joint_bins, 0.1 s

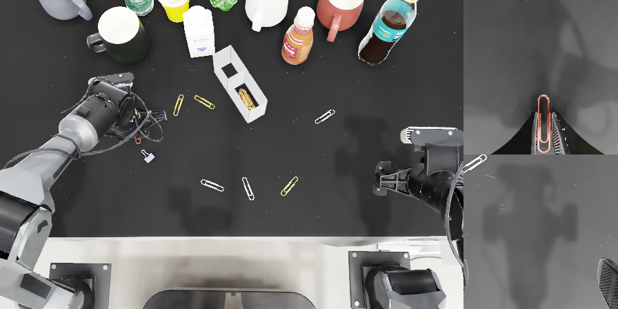R joints 1 52 -42 -3 62 4, 197 -312 151, 41 -2 -91, -3 -100 1, 98. L joints -24 103 -63 6 47 -37, 327 188 16, 11 2 -99, 18 -98 0, 9. Camera 54 -5 893, 24 -1 -97, -3 -100 0

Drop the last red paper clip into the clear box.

128 128 128 128 128 128 254 129 128 128 128 127 129 12
